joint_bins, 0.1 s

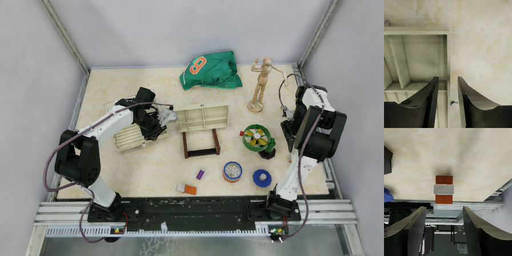R joints -19 113 83 -77 7 -23, 237 -426 68, -32 -2 -95, 8 -100 -1, 47. L joints -22 95 68 -46 17 46, 302 160 77, 13 -36 -92, -94 -34 0, 24. Camera -165 -23 952, 50 2 -87, 0 -100 -3

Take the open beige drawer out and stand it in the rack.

128 128 128 128 128 128 144 128 128 128 128 128 128 74
